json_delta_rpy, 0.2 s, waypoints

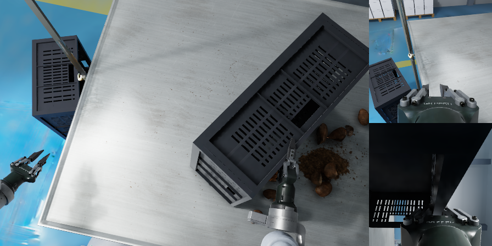R 483 -444 391, 100 1 0, 0 0 100, 16. L 337 320 175, 78 -22 -59, -28 -96 -2, 24. Camera 200 -196 1350, 28 6 -96, 20 -98 0

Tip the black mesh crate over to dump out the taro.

{"right": {"position": {"x": 12.7, "y": 15.4, "z": 5.5}, "rotation": {"roll": -2.3, "pitch": 1.7, "yaw": -0.5}, "grip": 0.00}, "left": {"position": {"x": 0.2, "y": 0.1, "z": 0.3}, "rotation": {"roll": 0.0, "pitch": 0.0, "yaw": 0.1}, "grip": 0.25}}
